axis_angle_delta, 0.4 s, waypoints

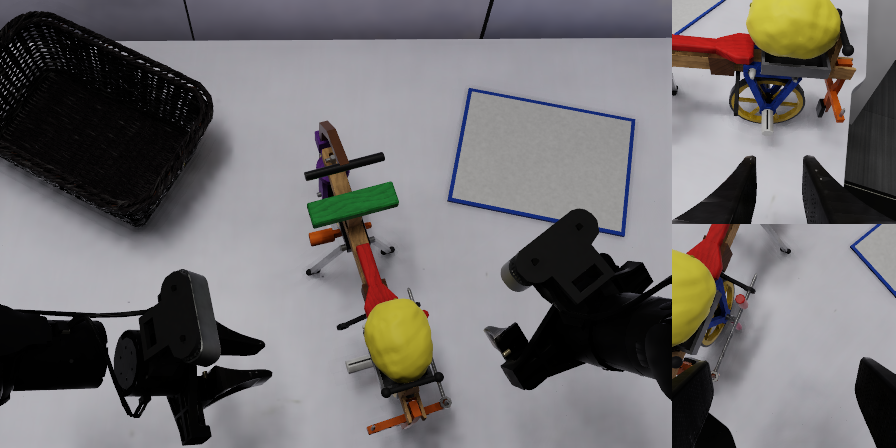R 253 -156 234, 41 32 -86, 62 -78 1, 75. L 221 95 169, 16 -80 -58, -96 -26 9, 24. Camera 28 14 931, 40 0 -92, 1 -100 0

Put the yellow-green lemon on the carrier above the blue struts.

right position: 0.6 -1.6 -0.1; rotation: 0.40 -0.30 0.87 4.8; gripper: 7.5
left position: 0.0 0.0 0.0; rotation: -0.65 -0.76 -0.05 0.3; gripper: 2.4
